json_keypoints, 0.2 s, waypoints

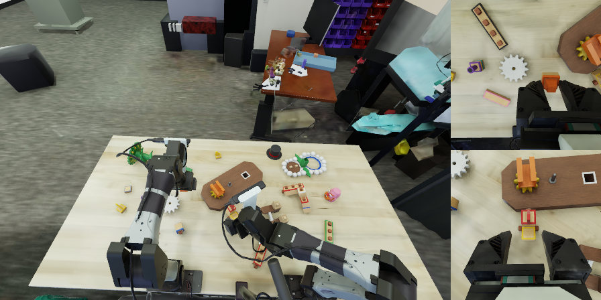R 228 27 91, 58 41 -70, 57 -82 -1, 60. L 305 246 167, 26 0 -97, -1 -100 0, 31. Camera -58 76 865, 63 1 -78, 4 -100 2
{"right": {"points": [158.4, -22.5, 176.0, 205.3, 59.5, 91.9, 250.5, -6.2, 91.0]}, "left": {"points": [274.5, 245.8, 283.1, 304.8, 220.4, 167.1, 305.4, 271.0, 167.2]}}

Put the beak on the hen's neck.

{"right": {"points": [159.1, -22.9, 174.1, 206.9, 57.5, 88.9, 251.8, -8.6, 89.2]}, "left": {"points": [273.1, 246.6, 282.7, 303.5, 236.7, 166.7, 303.8, 256.7, 166.7]}}
